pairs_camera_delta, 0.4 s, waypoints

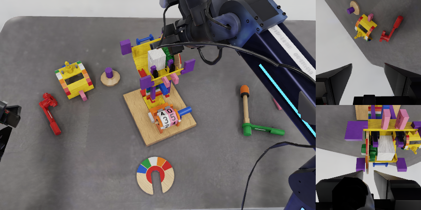R 39 -154 554, -32 -14 94, -90 37 -25, 20. L -321 33 521, 0 -40 92, -55 77 33, 57. Camera 700, 2 -51 -86

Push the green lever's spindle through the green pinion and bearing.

R: position x=+36 y=+9 z=-7 rotation rx=-4.9 ry=+1.2 rz=+5.0 grip=+2 | L: position x=+0 y=+0 z=+0 rotation rx=+0.0 ry=-0.1 rz=-0.1 grip=+1
